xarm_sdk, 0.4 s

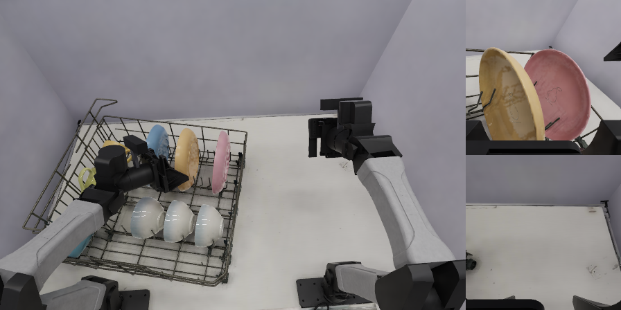R 333 -302 222, 73 -1 -68, 0 -100 1, 72. L 296 106 171, 51 -80 -31, -66 -60 45, 43. Camera -105 -21 844, 57 -3 -82, -6 -100 0
right.set_servo_cartesian([332.7, -302.4, 221.7, 179.2, -47.1, 0.7])
right.set_gripper_position(832)
left.set_servo_cartesian([296.3, 105.5, 171.4, 125.1, -56.8, 2.2])
left.set_gripper_position(499)

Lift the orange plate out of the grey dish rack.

right.set_servo_cartesian([332.7, -302.4, 221.6, 179.2, -47.1, 0.7])
left.set_servo_cartesian([310.9, 98.3, 174.0, 125.1, -58.2, 3.7])
left.set_gripper_position(498)
